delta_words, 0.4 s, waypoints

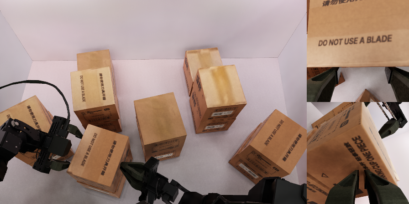R -87 771 173, -84 17 51, 12 -87 48, 6. L -228 758 213, 54 84 -1, -30 18 -94, 69. Camera 985, 0 90 44, 100 0 0

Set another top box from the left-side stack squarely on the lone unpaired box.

R left 4 down 14 near 14 ccw 2 tipright 2 close 1 L right 7 down 15 near 10 tipnear 2 cw 1 tipright 3
